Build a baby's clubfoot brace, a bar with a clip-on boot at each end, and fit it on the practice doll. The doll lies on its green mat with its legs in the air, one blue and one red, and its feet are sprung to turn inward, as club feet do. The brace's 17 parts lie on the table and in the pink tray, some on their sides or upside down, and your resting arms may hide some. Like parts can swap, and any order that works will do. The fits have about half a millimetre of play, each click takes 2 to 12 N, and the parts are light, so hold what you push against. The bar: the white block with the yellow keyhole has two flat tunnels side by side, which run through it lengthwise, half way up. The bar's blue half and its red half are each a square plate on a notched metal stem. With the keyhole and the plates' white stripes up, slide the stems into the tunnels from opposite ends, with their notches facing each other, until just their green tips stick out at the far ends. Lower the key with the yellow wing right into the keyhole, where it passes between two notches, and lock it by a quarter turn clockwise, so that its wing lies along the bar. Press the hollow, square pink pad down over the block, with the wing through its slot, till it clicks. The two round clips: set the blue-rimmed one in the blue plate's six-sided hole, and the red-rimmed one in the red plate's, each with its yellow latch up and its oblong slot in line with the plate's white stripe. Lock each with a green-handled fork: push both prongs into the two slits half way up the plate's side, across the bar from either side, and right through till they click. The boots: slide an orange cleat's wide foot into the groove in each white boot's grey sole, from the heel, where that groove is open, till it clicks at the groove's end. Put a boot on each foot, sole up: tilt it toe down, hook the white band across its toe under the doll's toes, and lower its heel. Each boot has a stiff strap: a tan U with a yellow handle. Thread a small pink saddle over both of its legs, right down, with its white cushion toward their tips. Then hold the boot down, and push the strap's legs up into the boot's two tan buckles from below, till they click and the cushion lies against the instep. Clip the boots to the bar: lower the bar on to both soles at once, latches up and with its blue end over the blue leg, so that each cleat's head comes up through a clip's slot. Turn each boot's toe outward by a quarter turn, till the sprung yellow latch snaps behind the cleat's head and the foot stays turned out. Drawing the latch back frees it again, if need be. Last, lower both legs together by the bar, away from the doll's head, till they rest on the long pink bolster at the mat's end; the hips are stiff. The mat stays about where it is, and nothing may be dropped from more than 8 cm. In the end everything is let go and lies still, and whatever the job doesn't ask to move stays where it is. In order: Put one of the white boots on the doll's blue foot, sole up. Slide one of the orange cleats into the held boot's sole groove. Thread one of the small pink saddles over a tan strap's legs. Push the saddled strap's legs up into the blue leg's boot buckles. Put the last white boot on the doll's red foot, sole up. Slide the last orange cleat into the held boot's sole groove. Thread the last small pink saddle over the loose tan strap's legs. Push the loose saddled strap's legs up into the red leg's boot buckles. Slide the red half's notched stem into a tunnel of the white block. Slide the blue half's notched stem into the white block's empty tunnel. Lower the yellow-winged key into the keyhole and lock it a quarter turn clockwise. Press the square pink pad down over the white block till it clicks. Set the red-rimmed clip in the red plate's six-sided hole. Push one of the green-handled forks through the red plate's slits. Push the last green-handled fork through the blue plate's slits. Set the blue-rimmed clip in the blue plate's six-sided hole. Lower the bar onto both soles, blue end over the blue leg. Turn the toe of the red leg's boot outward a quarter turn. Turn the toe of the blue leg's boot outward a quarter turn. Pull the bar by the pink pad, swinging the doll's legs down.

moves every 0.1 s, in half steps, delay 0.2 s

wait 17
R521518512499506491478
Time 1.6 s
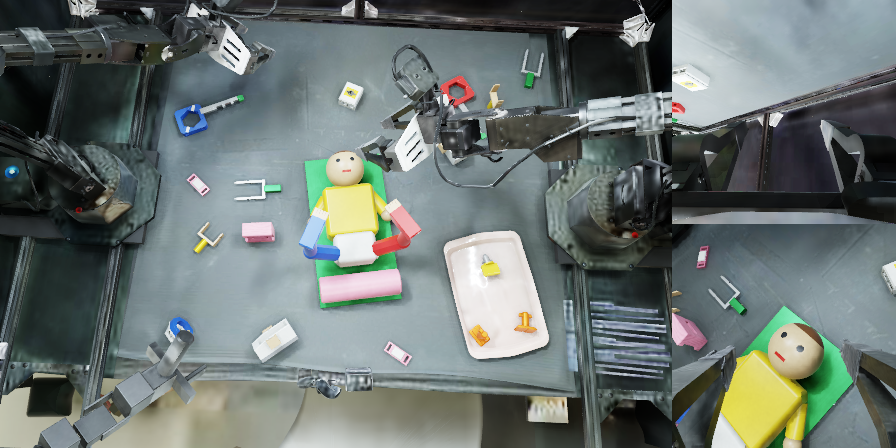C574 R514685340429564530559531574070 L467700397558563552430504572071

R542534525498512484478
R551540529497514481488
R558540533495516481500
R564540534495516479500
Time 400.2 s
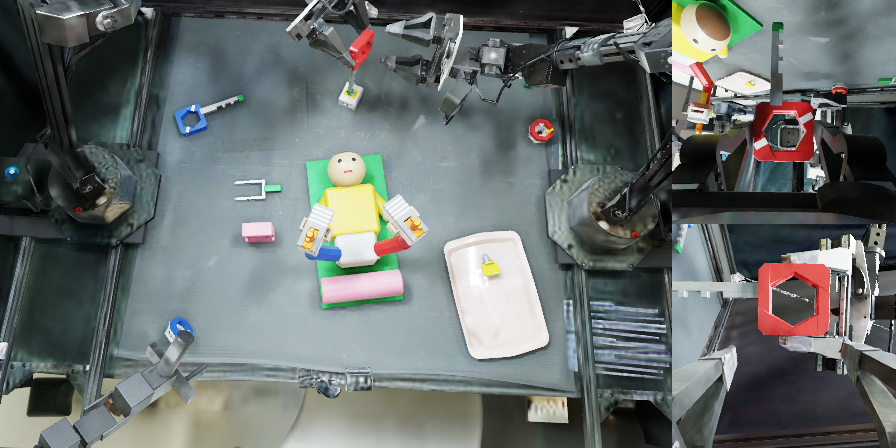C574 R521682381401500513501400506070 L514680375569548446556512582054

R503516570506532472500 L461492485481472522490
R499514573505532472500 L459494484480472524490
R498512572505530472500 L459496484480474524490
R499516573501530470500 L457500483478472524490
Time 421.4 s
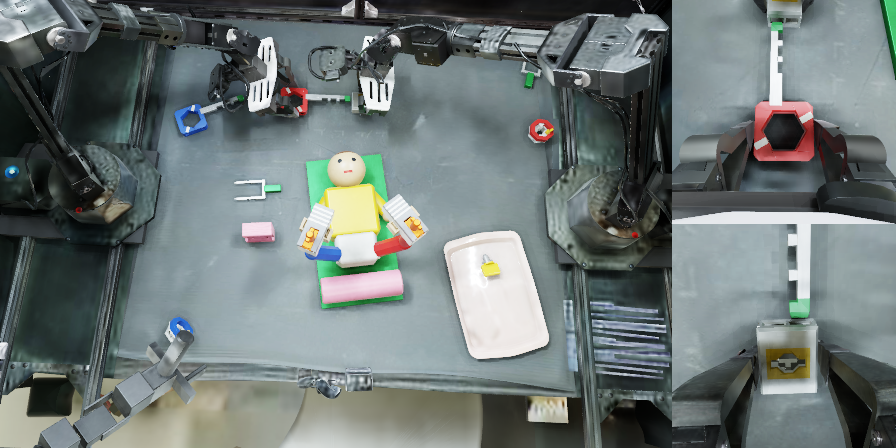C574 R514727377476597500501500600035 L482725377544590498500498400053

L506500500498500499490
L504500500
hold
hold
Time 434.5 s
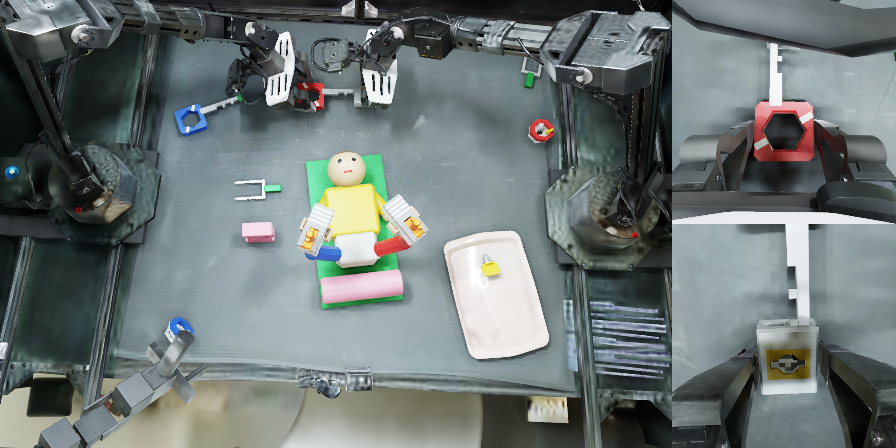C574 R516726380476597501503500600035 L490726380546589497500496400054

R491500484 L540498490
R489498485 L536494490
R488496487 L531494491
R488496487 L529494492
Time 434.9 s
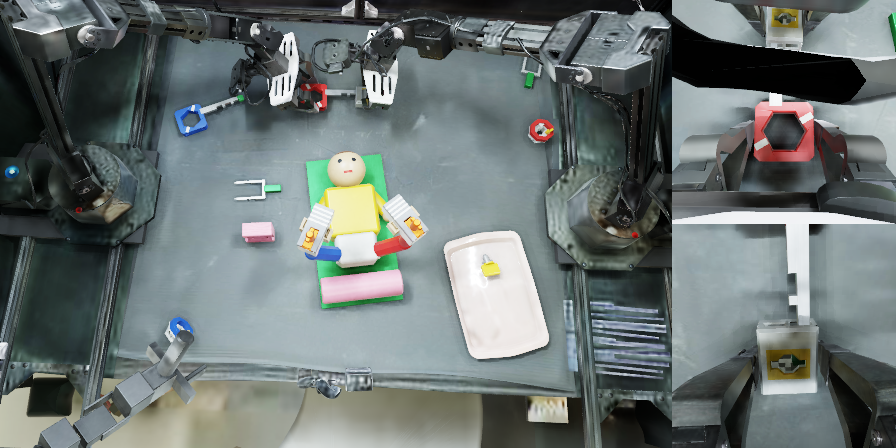C574 R516726380477597500503500600035 L492726380545589496499496400054

R489498485 L527494491
R488496487 L525494491
R490498487 L526494493
R488498487 L526494493
R488498487 L527494491
R490498487 L525494491
R488496487 L524492492
R488496487 L524492492
R488498487 L525492491
R488498487 L525492491
R490496487 L525492491
R490496487 L525492491
R492498488 L524492492
R492498488 L524494494
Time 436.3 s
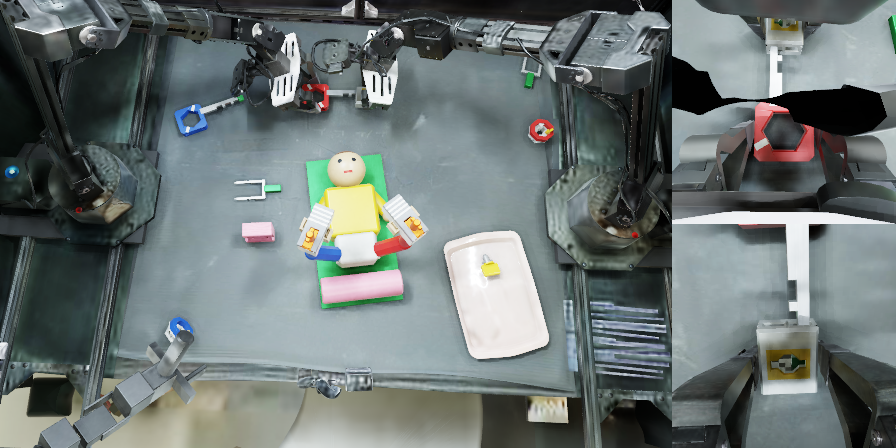C574 R516726380476597500503500600035 L493726380545589496499496400054

R496498494 L522492498
R498498495 L520494497
R498498495 L522492500
R498498495 L522492500
R498498495 L522492498
R498498495 L522494498
R498498495 L522492498
R498498495 L518494498
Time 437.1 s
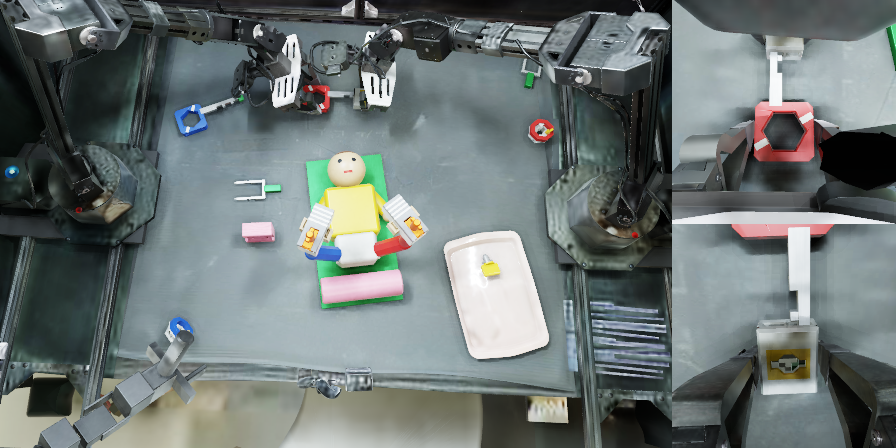C574 R515726379476597500502500600035 L493726379545589496499496400054

R498498495 L518492498
L518494498
L517494500
L513494501
L513494501
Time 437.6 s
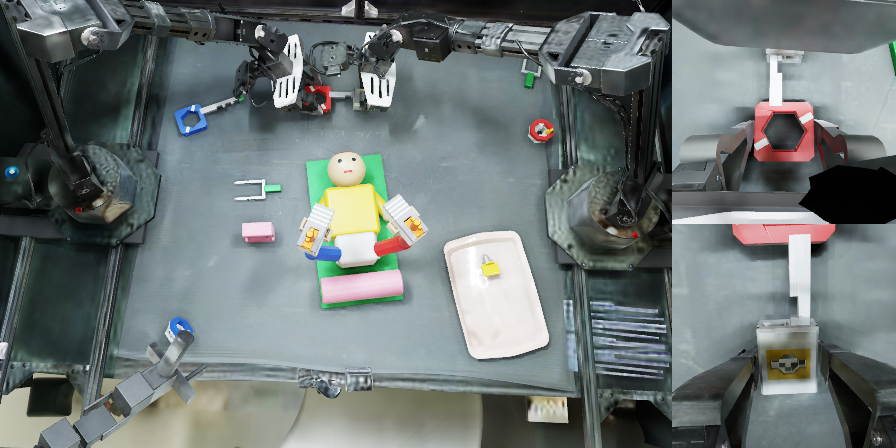C574 R515726379476597500502500600035 L494726379545589495499496400054

L513494501
L513496501
L511494500
L511494500
L512494502
L509494504
L509494504
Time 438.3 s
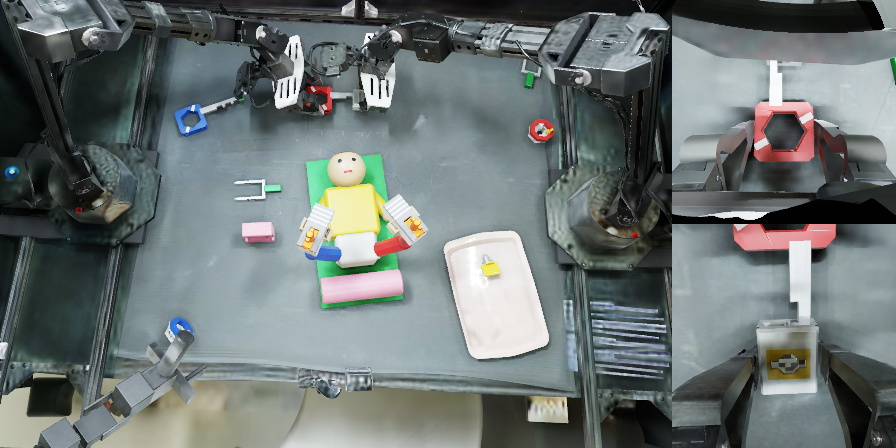C574 R515726378476597500502500600035 L494726378545589495499495400054

L509494504
L509494504
L510494502
L516494504
L522494504
L520498504
L514496503
L509496504
L507496505
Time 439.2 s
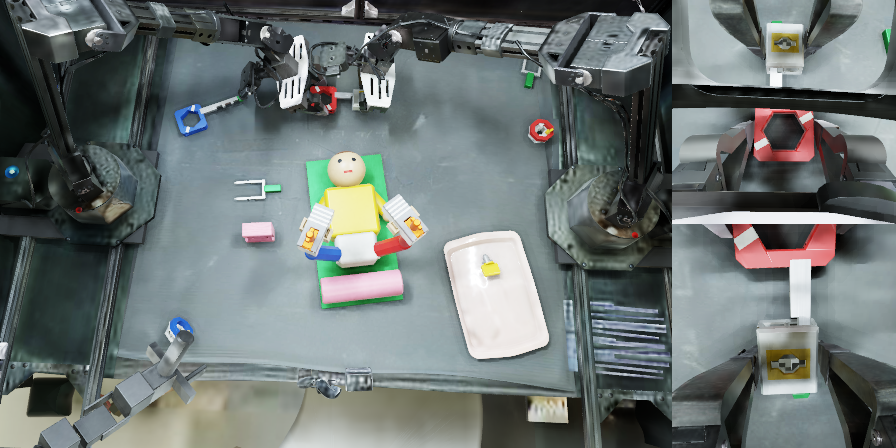C574 R515726378476597500502500600035 L497726378546589495499495400054

L506496502
L506498502
L507496505
L506498502
L505496504
L503496503
L503496503
L503498503
L503496503
L505496504
L503498503
L502498501500500500518
L499500502500500500518
L500500500500500500515
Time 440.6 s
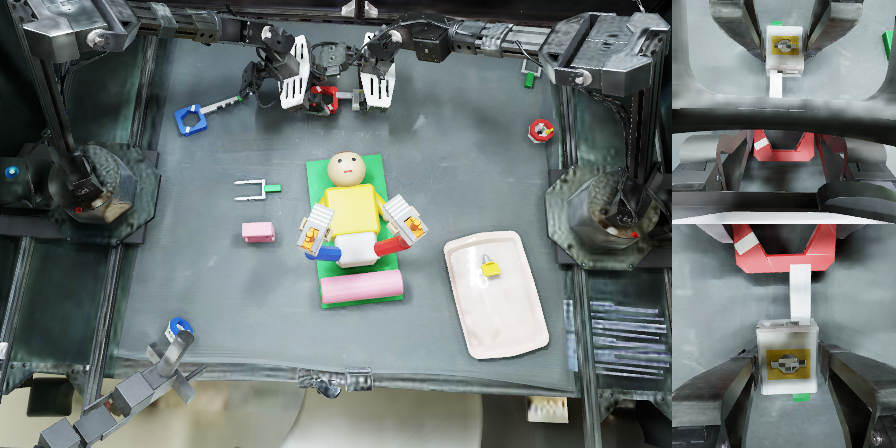C574 R515726378476597500502500600035 L497726378546589495499495400054

R502498507 L500500496
R503502508 L500502494
R503500508 L500500494
R503500510 L487478495
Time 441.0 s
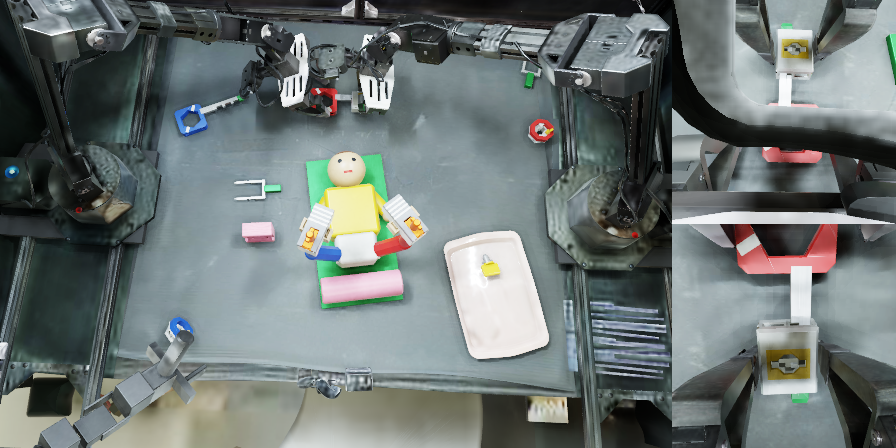C574 R514726377476597500501501600035 L497726379546589496501495400070

R503500508 L476452495
R503498510 L460440497506514500500
R505500510 L446446496514526501500
R507492516 L446472483517536505500
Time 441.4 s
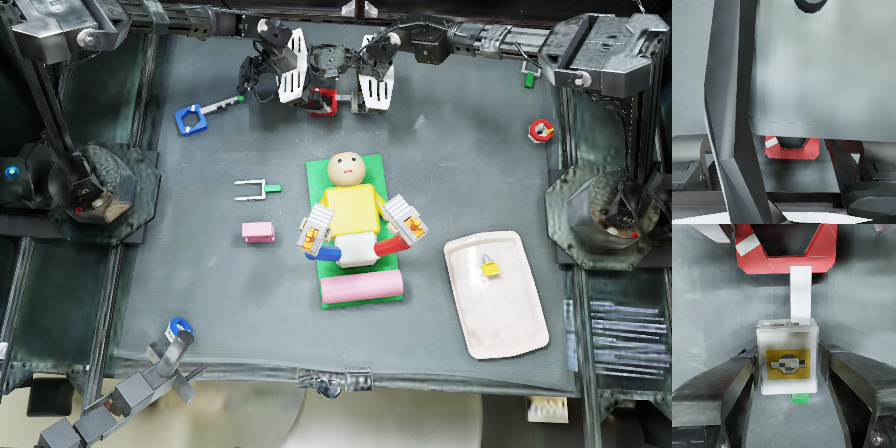C574 R514726377476597499501501600035 L496720380547588497501496400070

R509484521 L456490476521542506500
R508484523 L458500475521544506500
R505486526 L459502473520546508500
R502486527505504504490 L457502477520544508500
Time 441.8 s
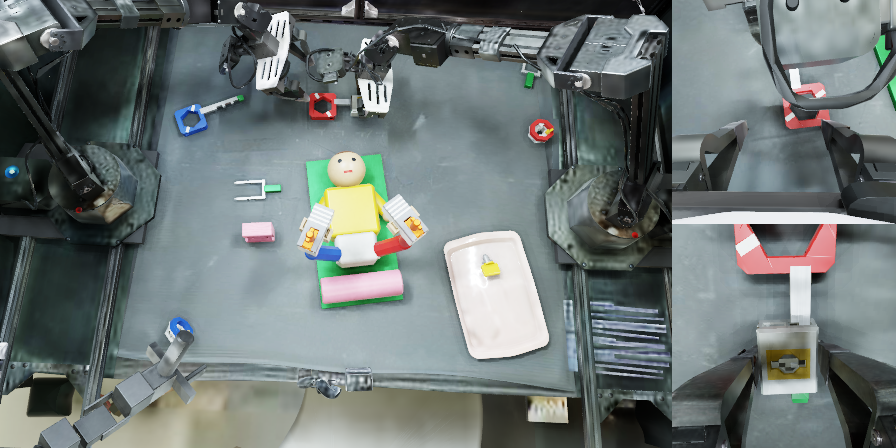C574 R514726375477597498500502600035 L488714382547588499485507401070

R504488527503504503490 L457504477520544508500
R504488527503504503490 L457506477520546508500
R505490526 L458506475520546508500
R505490526503504503490 L456506474519546507500
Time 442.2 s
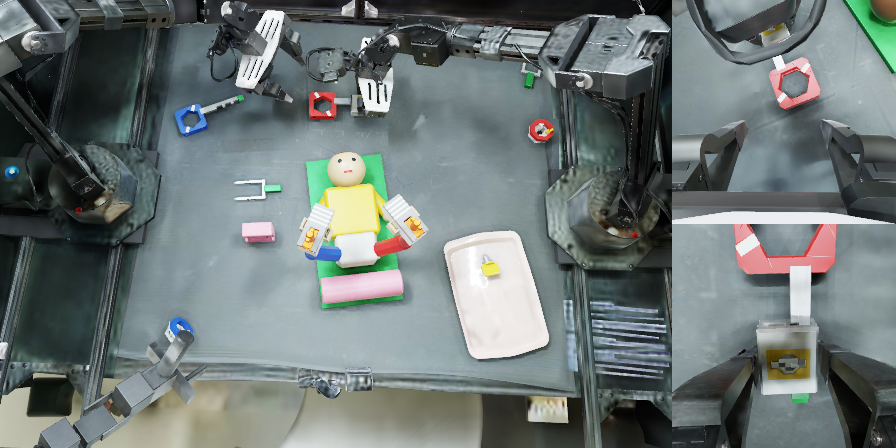C574 R514725375476597498500502600035 L482713381544590501462519410070

R505490526503504503490 L456506474519546507500
R505490526503504503490 L456508474519546507500
R507490526504504501490 L456510474518546509500
R507490526 L458510475518546509500
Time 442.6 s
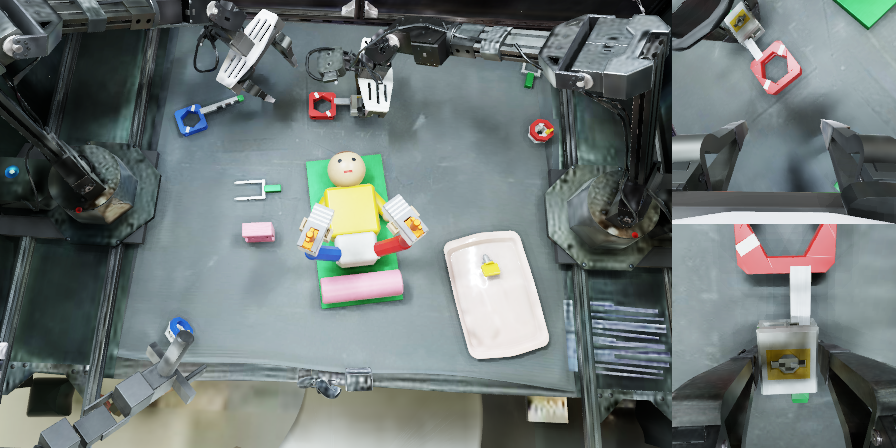C574 R514725375476597498500502600035 L476712380543590502442529424070

R509492525 L457510477518546509500
R507492526504504501490 L456510474520546510500
R505490526503504503490 L456514474518546509500
R505490526503504503490 L456514474518546509500
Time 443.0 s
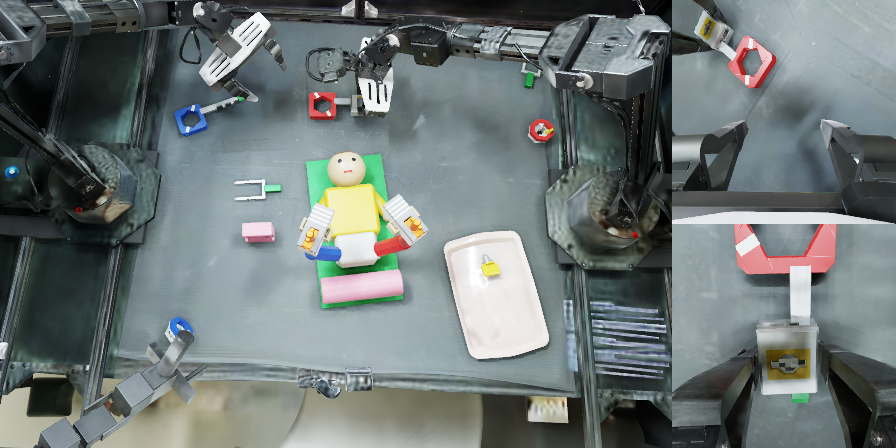C574 R514725375476597498499502600035 L469711379541591503425536445070

R507492526504506501490 L457512477518546509500
R508492524504506501490 L457512477517546511500
R507490526504506501490 L456514474517546511500
R506490524 L454516474515546512500
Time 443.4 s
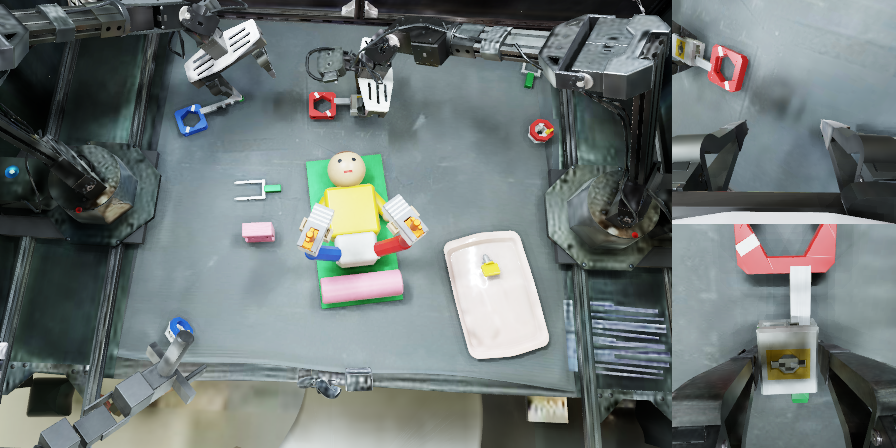C574 R514725375476597498499501600035 L463711378539592505413539469070

R506492522 L456516474515546512500
R508492524 L456516474515546512500
R506492522 L458516475515548510500
R506492522 L456516476515548512500
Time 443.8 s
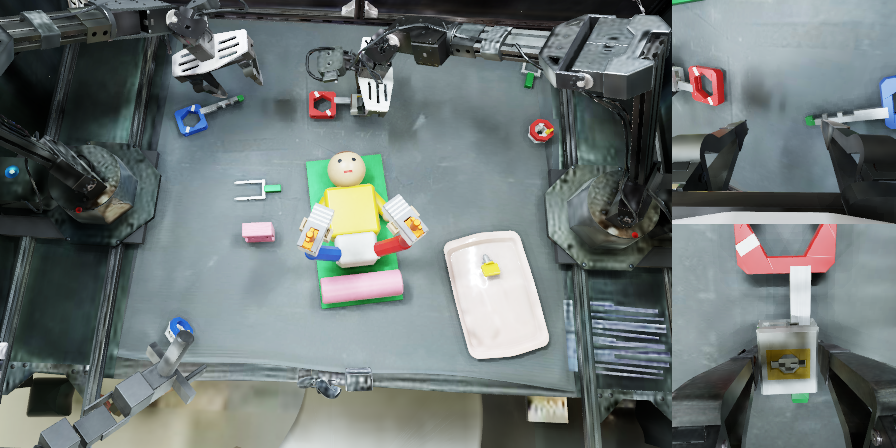C574 R514725375476597499500501600035 L457711377537593506407537494070

R506492522 L456518474515546512500
R506492524 L459518473515546512500
R506492522 L458518475515548512500
R506492522 L458518475512548513500
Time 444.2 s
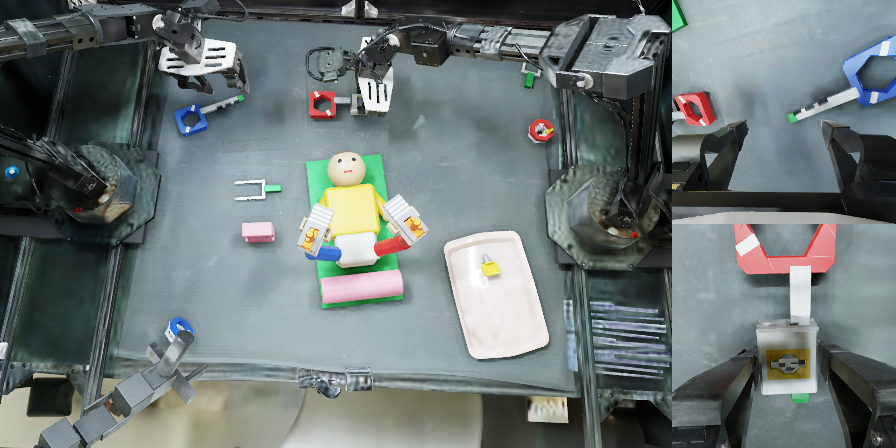C574 R514725375476597499500501600035 L451711375535593508408533521070

R506492522 L458518475512546513500
R506492522 L459518473512546513500
R506492522 L459520473512548513500
R505494519 L459520473512548513500
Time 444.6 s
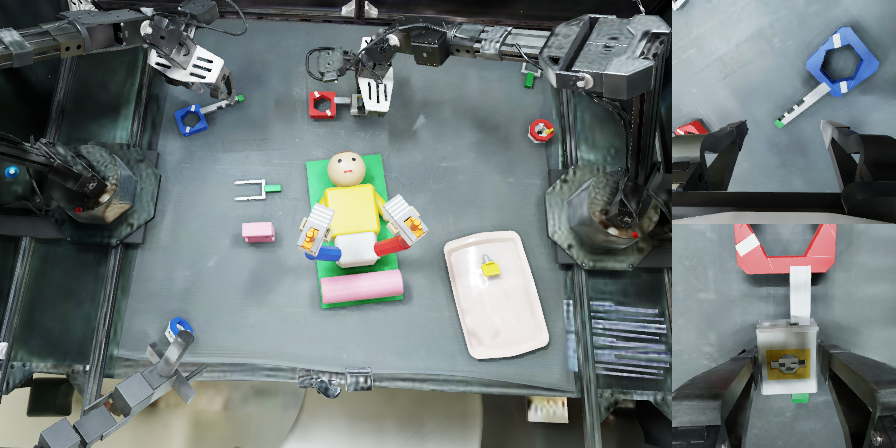C574 R514725375476597499500501600035 L445712374533594509415525546070

R505496519 L458520475511548515500
R505496519 L461520474509546514500
R505496519 L462522472509546514500
R504496517 L473520476505532510500
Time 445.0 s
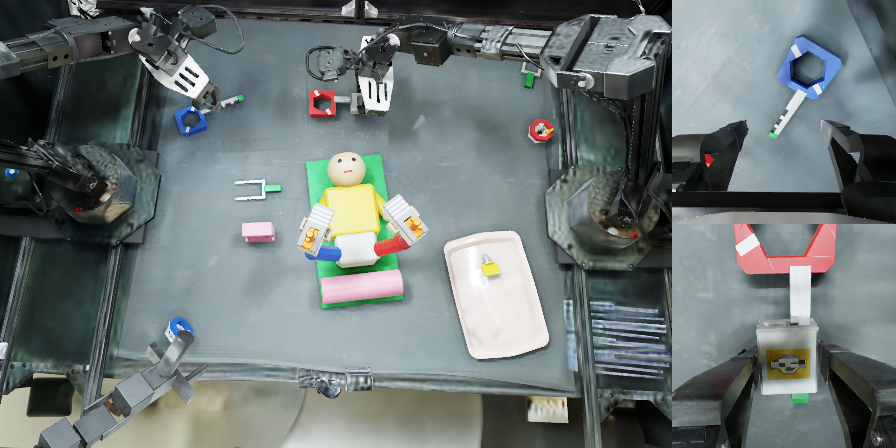C574 R514724376476597499500501600035 L439712372530595511429515568070

R505496515 L474520479505530510500
R503498510 L474520479505532510500
R500498506 L475520477504532512500
R500498506 L482518480501522509500
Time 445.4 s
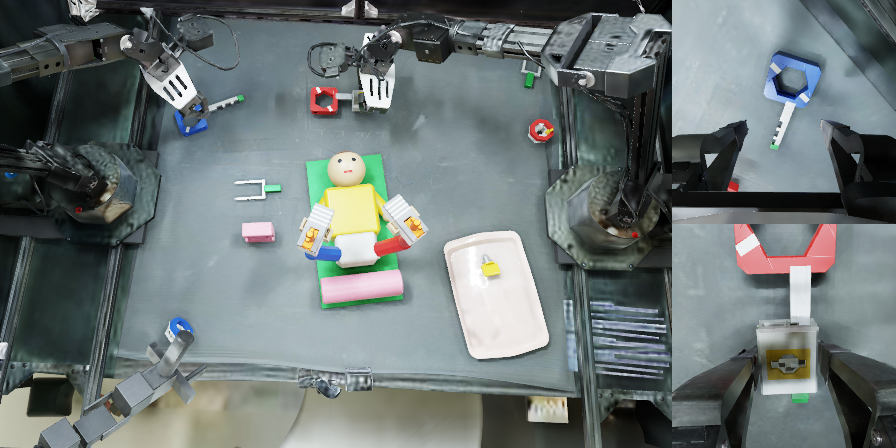C574 R514724377476597500501500600035 L435713371529595512441508581070

R500498506 L482518480501522509500
R500500504 L478518479500526511500
R500500504 L478520479500528511500
R500498506 L478520479500528511500
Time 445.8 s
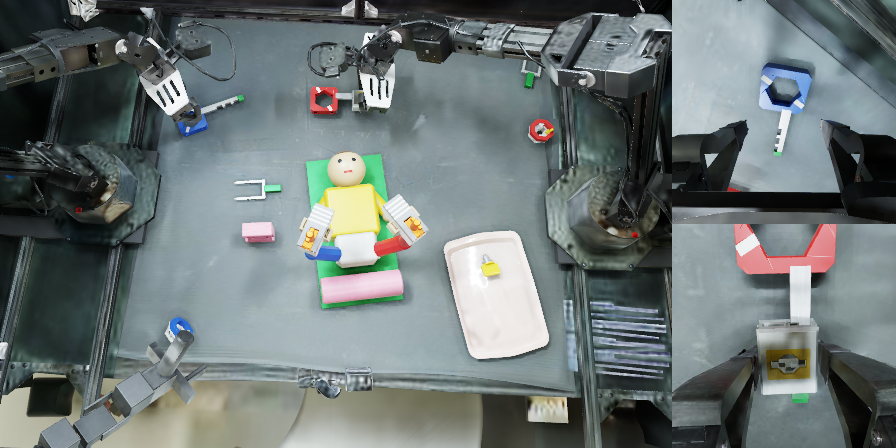C574 R514724377476597500501500600035 L433714370528595512450503587070

R500498504 L485518479499520508500
R500498506 L488518480497514507500
R500498506 L492516482495510507500
R500498506 L492518482495510507500
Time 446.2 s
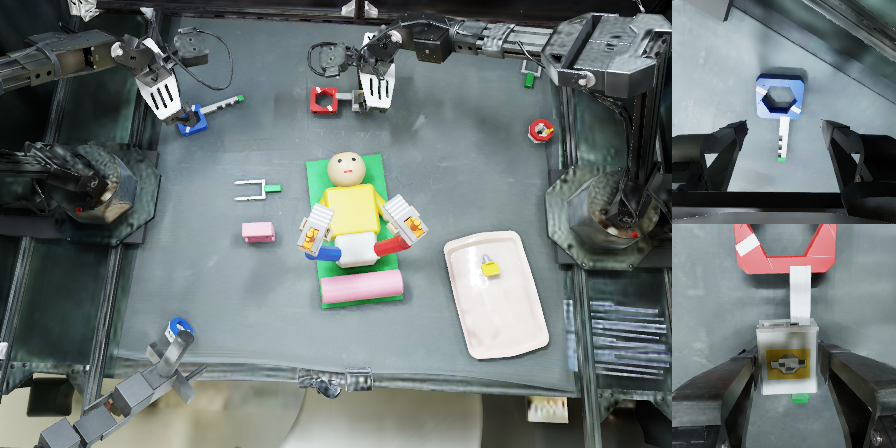C574 R514724377476597500501500600035 L431714369527596513459500591070

R500498504 L492516482495510507500
R500498504 L494516483495510507500
R499498504 L493516484495508507500
R500498504 L494516483495508507500
R500498504 L493516484495508507500
R499498504 L494516483495508507500
L494516483493508506500
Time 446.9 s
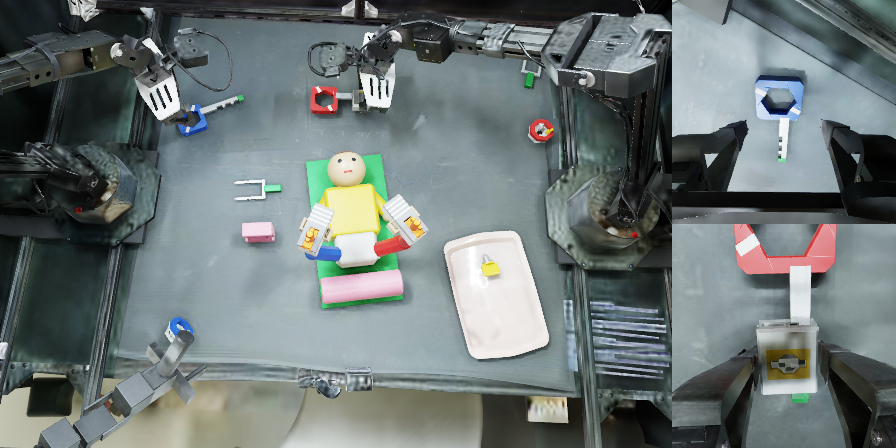C574 R514724377476597500501500600035 L430714369526596513459499591070

R499498504 L494516483493508506500
L496516483493508506500
L496516483496508505500
R499498504 L496516483496508505500
R499498504 L496516483496508505500
R499498504 L494516483493508506500
L496516483493508506500
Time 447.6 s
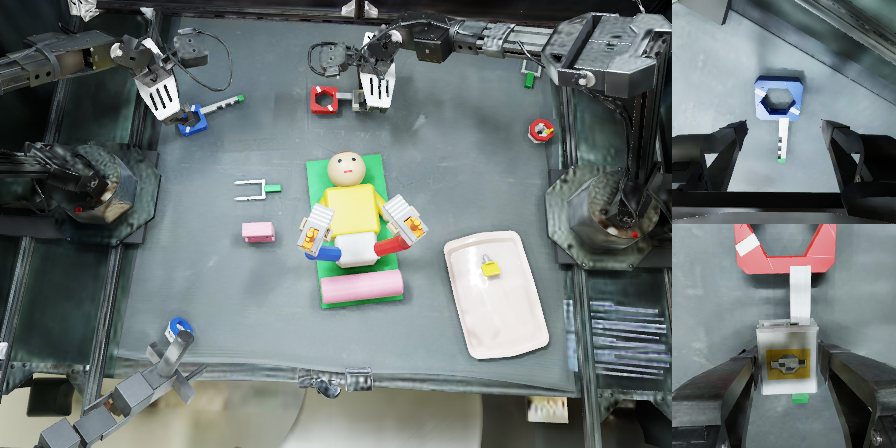C574 R514724377476597500501500600035 L430714369526596513459499591070

R500498504500514500490 L493520474493512495500
R503498503500530500490 L493524469496514483500
R504500501500538500490 L490526470501510477500
R506502496500540500490 L489526474503506475500
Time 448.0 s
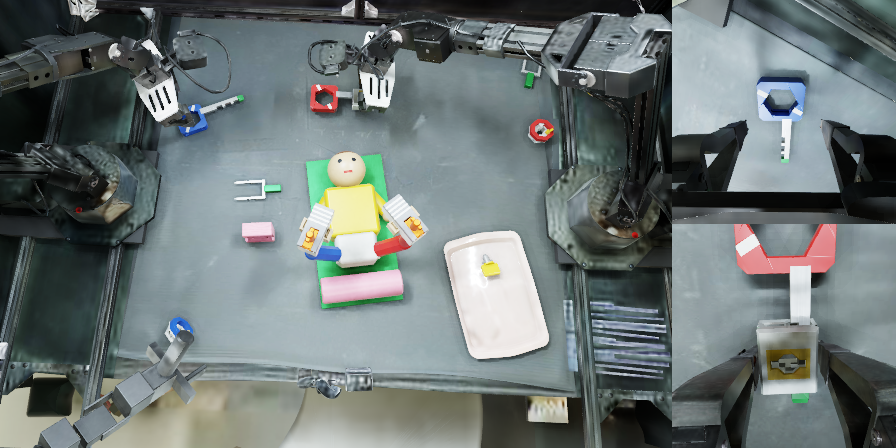C574 R514724378476597501507500600035 L430715368530595512462500593070

R507506492501538498490 L497534480504504478500
R507508488501536498490 L504542484505502483500
R505508487501536496490 L512550485499502491500
R505506487501536498490 L515556482494504500500
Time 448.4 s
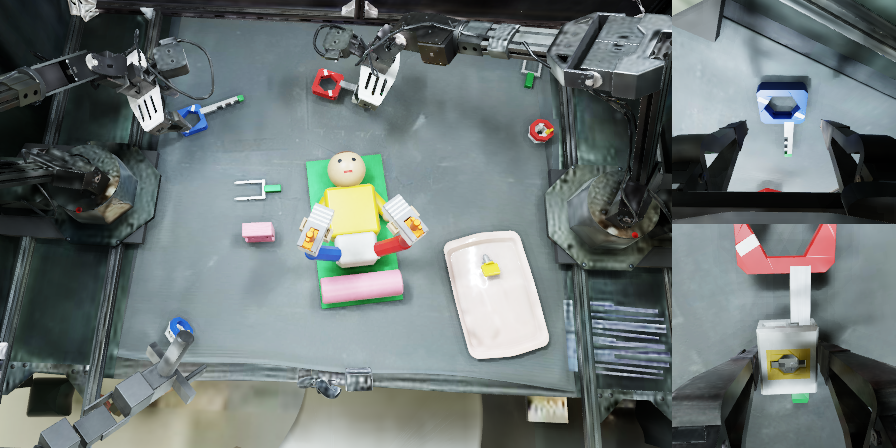C574 R515723380476597508535501594035 L429717368545588518464499593070

R506506490501536496490 L516556481492506503500
R505506487501536498490 L518554477492508503500
R507506488500536496490 L511540477492506503500
R506506490500536496490 L504528474492506503500
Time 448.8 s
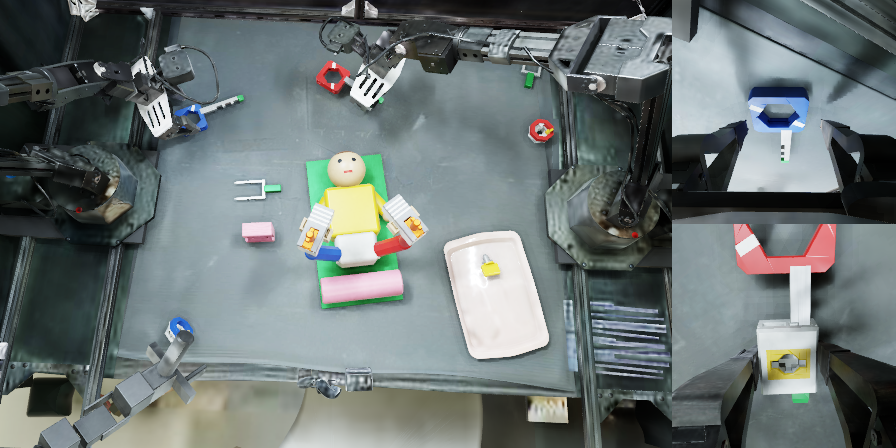C574 R516723380479597514558501581035 L432723370547586521462498593070

R506506490501536496490 L500520472492508503500
R506506490501536496490 L500518472492510503500
R505506487501536496490 L498518471492510505500
R507506488501536496490 L498516473492510503500
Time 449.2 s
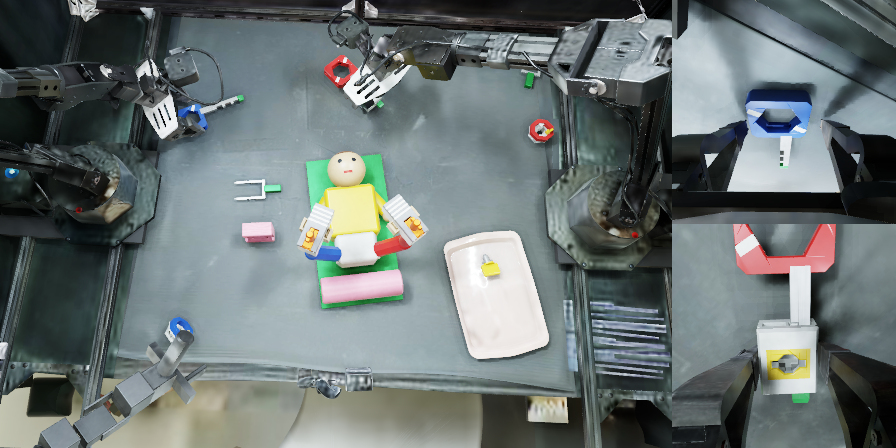C574 R516723380483597518577501563035 L433725370547586521461499592070

R506506490501536496490 L498518473494510504500
R505504491501536498490 L500516472492510503500
R505506493499538497490 L498518473493510506500
R503506493500536496490 L498518473494510504500
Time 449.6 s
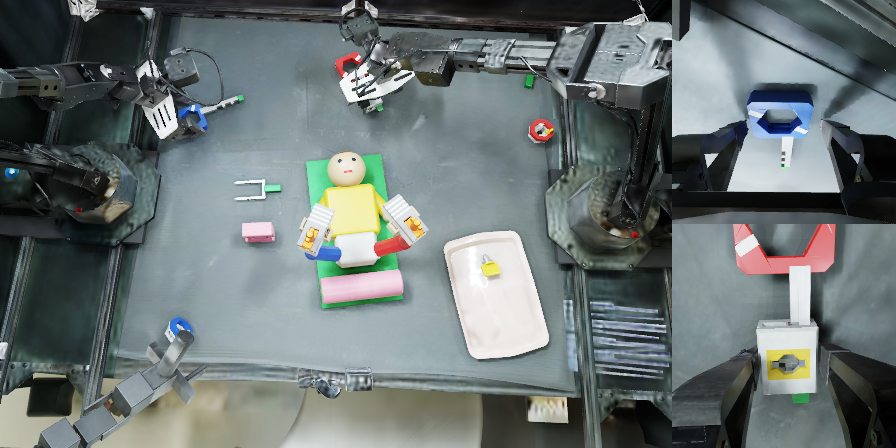C574 R518723379489597522591501541035 L433725370547586520462499592070

R501506492501536496490 L499516474494508504500
R502510490501536496490 L499516474492508503500
R504514491500536494490 L498518471492510503500
R505518491500536494490 L500518472492510503500
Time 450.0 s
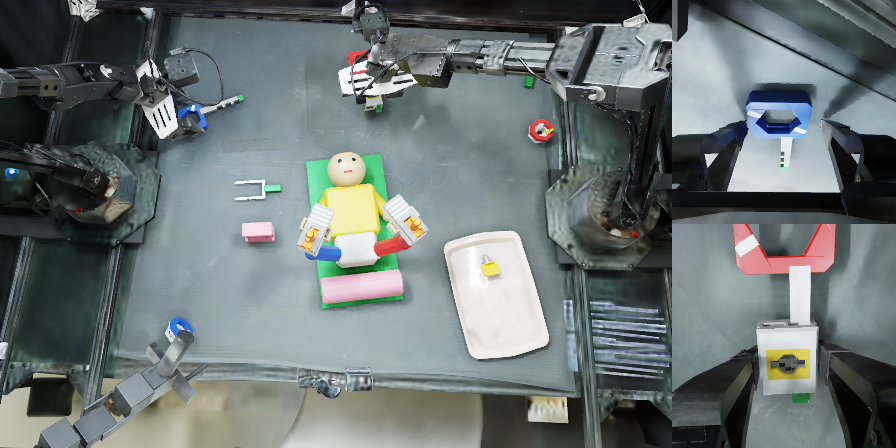C574 R519722379494597524599503515035 L433725370547586521461499592070

R505520491498536493490 L500518472492510503500
R504520491498536493490 L500516472494510504500
R504520491498536493490 L499516474494510504500
R506520490500536494490 L498516473494510504500
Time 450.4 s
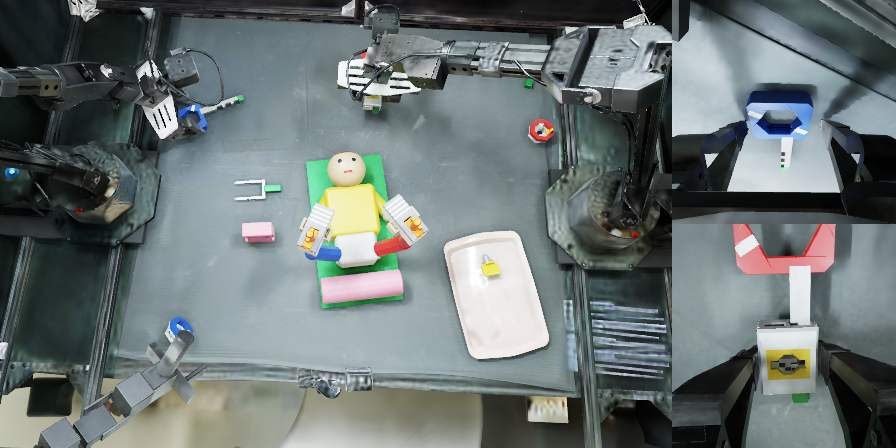C574 R519721379500597524599503489035 L433725370547586520461499592070

R507520488498536493490 L499514474494510504500
R506520490498536493490 L498516471492510503500
R504520491498538493490 L500516472492510503500
R506520490498538493490 L499516474492508503500
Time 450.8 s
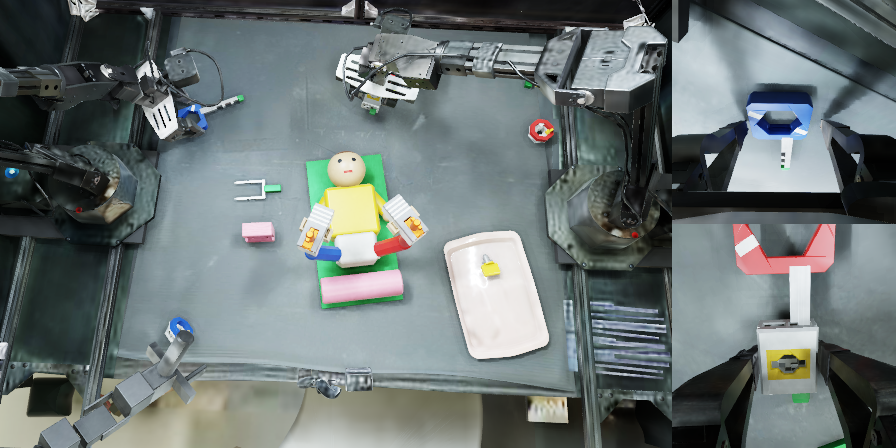C574 R520721379506597522593503464035 L433725370547586520462499592070

R506520490498538493490 L499516474494508504500
R506520490498538493490 L499516474494508504500
R506518490498538493490 L499516474494508504500
R506518490498538493490 L500516472492510503500
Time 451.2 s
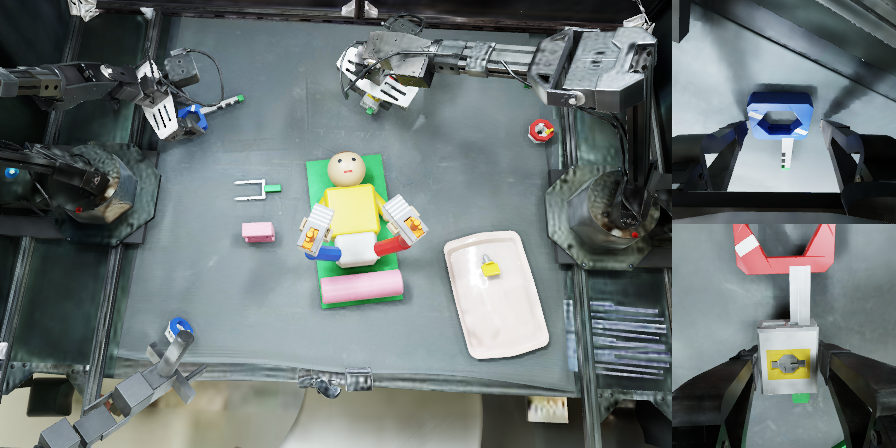C574 R521721379511598519580503440035 L433725370547586520462499592070

R508520490498538493490 L500516472492510503500
R508520490497538492490 L500516472492510503500
R509518493497538492490 L499514474494510504500
R510520491497538492490 L499514474494510504500
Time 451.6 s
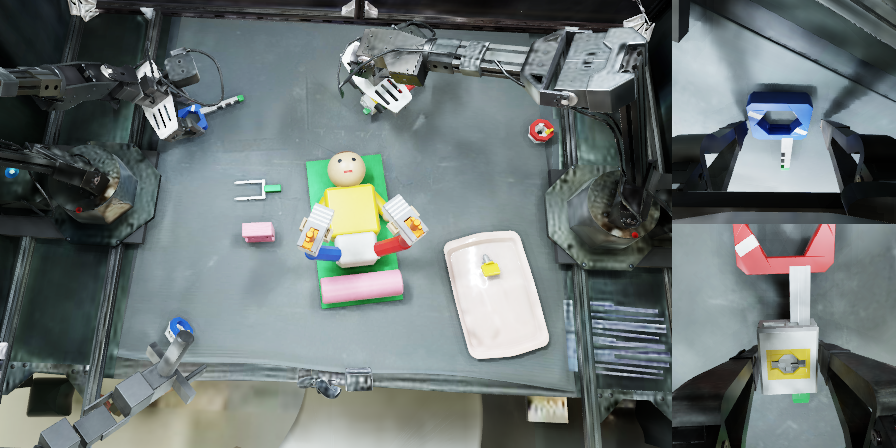C574 R522721378516598515562502422035 L433725370547586520461499592070

R511520494498540493490 L499514476494508504500
R511518498498540493490 L499516474492508503500
R512522496498540493490 L500516472492510503500
R514524497497542492490 L501514475495510502500
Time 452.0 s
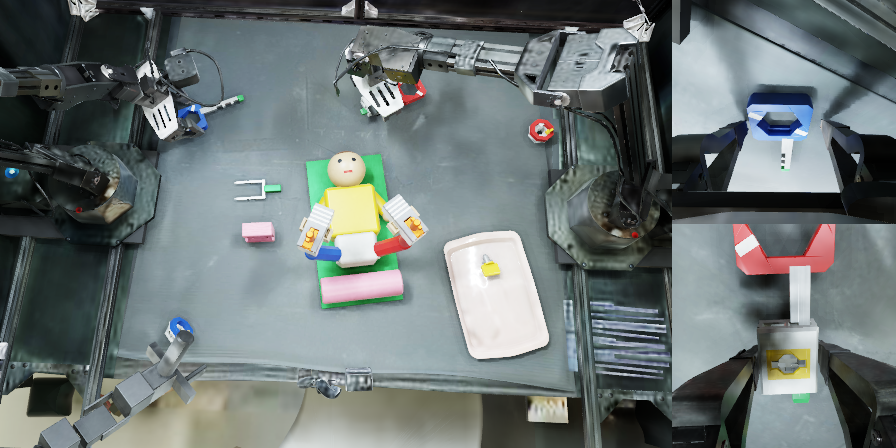C574 R522721376519598509541501409035 L432725370546586520461499592070

R511528498497526492490 L501514475495510502500
R511534500497512492490 L499516474494510504500
R509536499498504493490 L499516474494510504500
R507532498 L498516473494510504500
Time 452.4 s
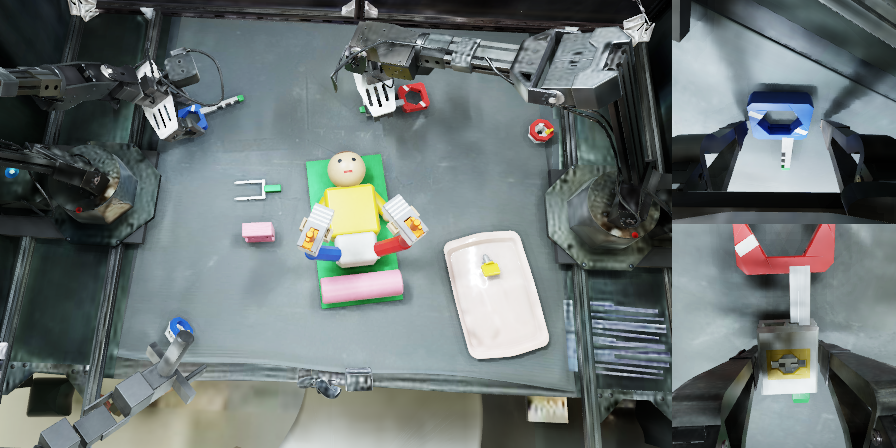C574 R523723376521598504521500402035 L433725370547586520461499592070

R509528499 L499514474494510504500
R510524497498498495490 L500516472492510503500
R510524497498498493490 L499516474492508503500
R511522498498500493490 L499516476494508504500
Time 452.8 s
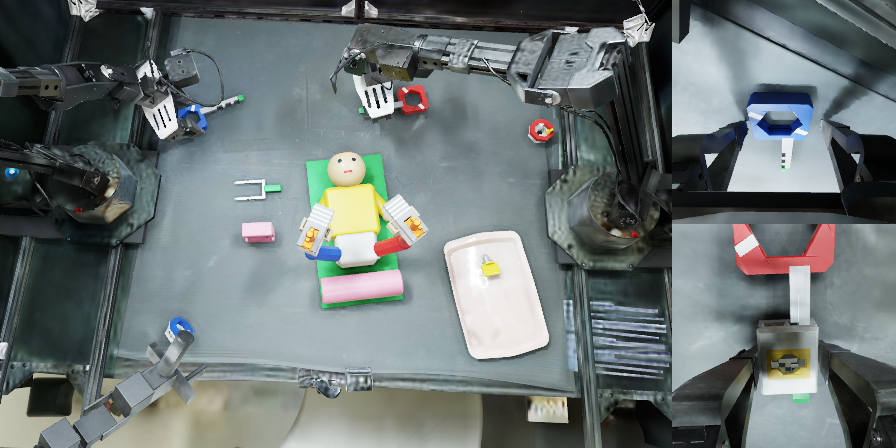C574 R522724376520598504519500402035 L433725370547586520462499592070

R512522496497498492490 L499516474494508504500
R512522496498500493490 L499514474494508504500
R512522496497500492490 L500516472492510503500
R512522496497498492490 L502514473493510502500
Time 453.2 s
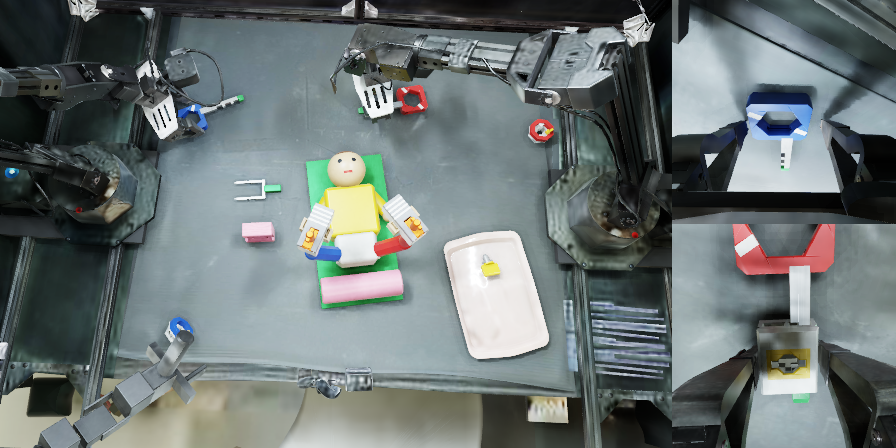C574 R522724376520598504519500402035 L433725370546586520461499592070

R514522497498498493490 L499514474495510502500
R513522499498500493490 L499516474494510504500
R513522499498500493490 L499516474494508504500
R514520497497498492490 L499516474492508503500
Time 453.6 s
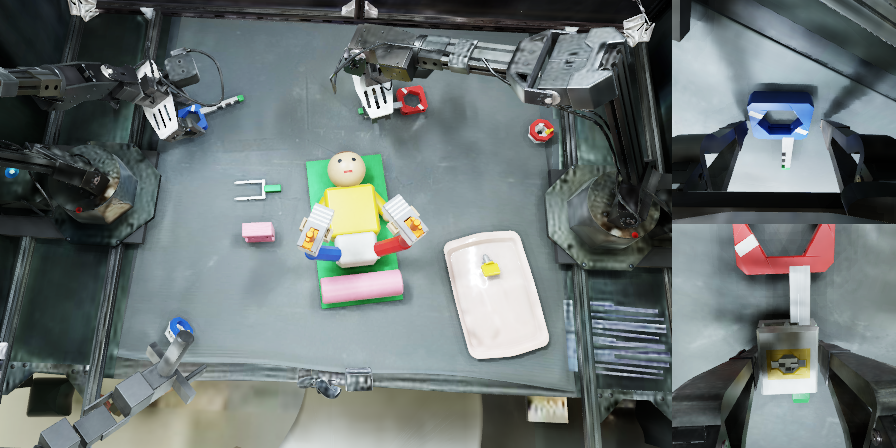C574 R522724376520598504519500402035 L433725370547586520462499592070

R514520497497498492490 L498516473492510503500
R512520496498498493490 L500516472492510503500
R512520496498498493490 L499516474494508504500
R512522496498498493490 L499514476494508504500
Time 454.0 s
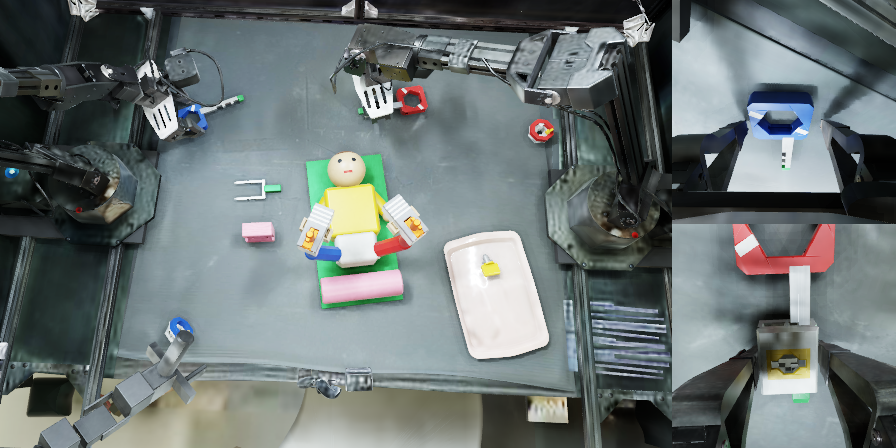C574 R522724376520598504519500402035 L433725369547586520462499592070

R514520497498498493490 L499514476494510504500
R513520499498498493490 L499516474494510504500
R516520498497498490490 L499516474494508504500
R516520498497500490490 L499514474494508504500
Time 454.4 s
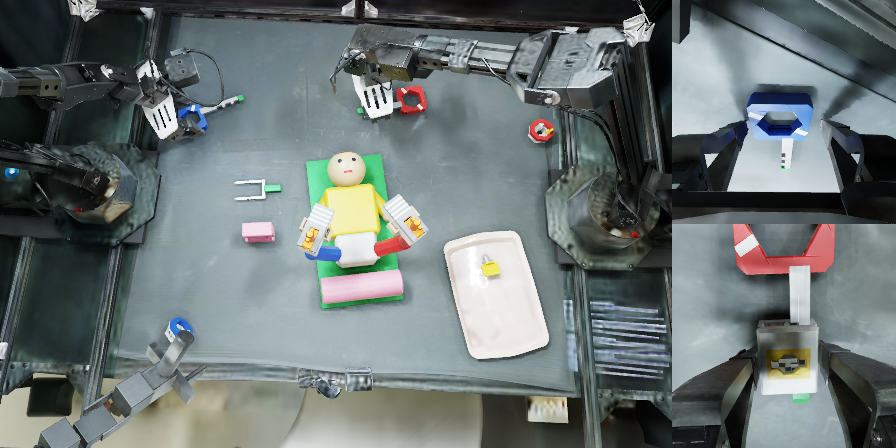C574 R522724376520598504519500402035 L433725370547586520462499592070

R514522497497498492490 L502514473492510503500
R513520499498498493490 L499516474493510502500
R511522498498498493490 L501514475495510502500
R511522498498498493490 L501514477494508504500
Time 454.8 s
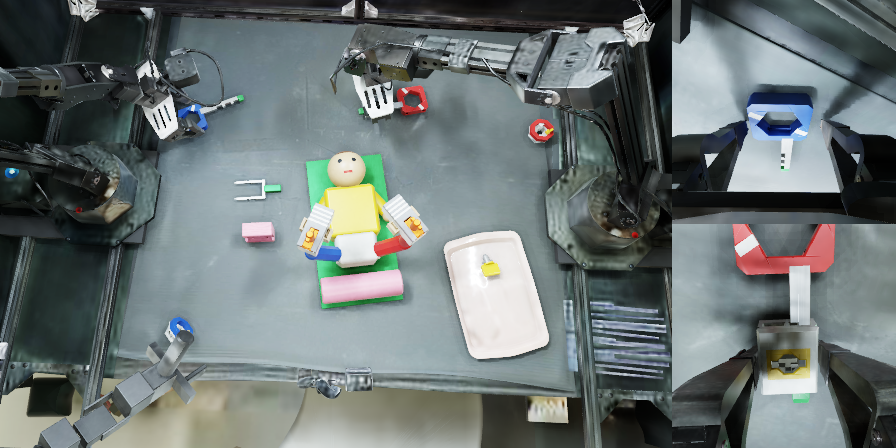C574 R522724376520598504519500402035 L433725370547586520461499592070

R511520498498498493490 L498516473492508503500
R512520496498500493490 L499516474494510504500
R512522496498500493490 L501514477494510504500
R515526495497498490490 L499516474494510504460
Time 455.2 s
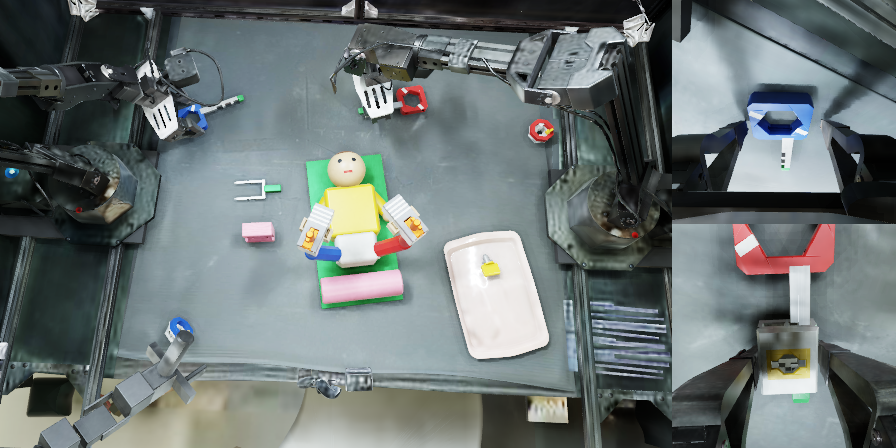C574 R522724376520598504519500402035 L433725370547586520461499592070

R519530495498498489490 L499516474494510504460
R522536494497498486490 L499516474492510503460
R520534493496498488490 L499514474493510502460
R520532493496498488490 L501514475495508502460
